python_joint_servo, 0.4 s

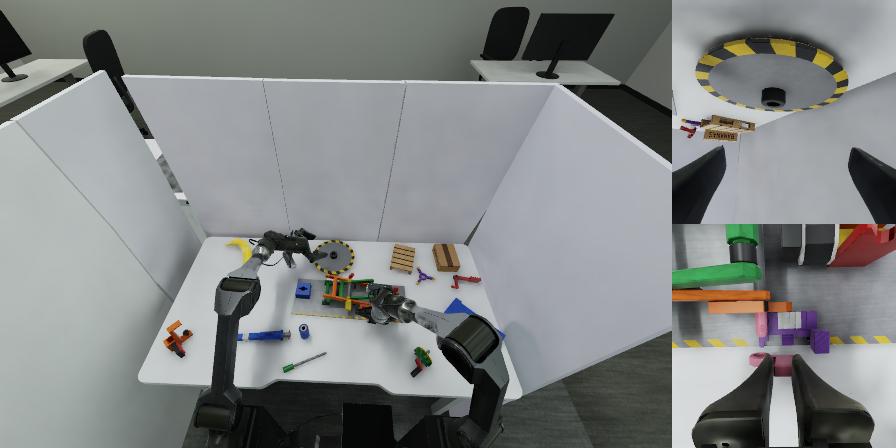R joints 40 112 -62 -15 38 52, 308 -97 47, 22 -1 -98, -3 -100 0, 14. L joints -2 139 -112 -65 50 -85, 572 128 97, 41 -71 -57, 86 51 -3, 99. Camera -95 19 944, 68 4 -73, 5 -100 0
right.servo_j([0.702, 1.947, -1.089, -0.265, 0.663, 0.916])
right.gripper.move(0.014)
left.servo_j([-0.039, 2.434, -1.954, -1.135, 0.880, -1.492])
left.gripper.move(0.099)

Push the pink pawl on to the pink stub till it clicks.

right.servo_j([0.689, 1.938, -1.089, -0.279, 0.654, 0.915])
right.gripper.move(0.000)
left.gripper.move(0.100)
